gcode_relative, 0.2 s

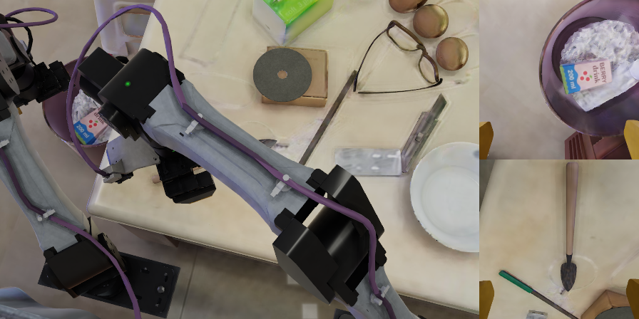R 193 145 566, 4 -10 -99, 84 54 -2, 92. L 306 518 312, 9 12 -99, 70 -71 -2, 92. Camera 1 5 1311, 27 8 -96, 25 -97 -1

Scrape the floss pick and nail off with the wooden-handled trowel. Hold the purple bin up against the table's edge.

T1 G91 G1 X0.4 Y-0.1 Z0.8 A-0.1 B-0.5 C0.0 S93.0
T2 G91 G1 X0.4 Y0.2 Z-0.4 A0.0 B0.0 C0.0 S93.0
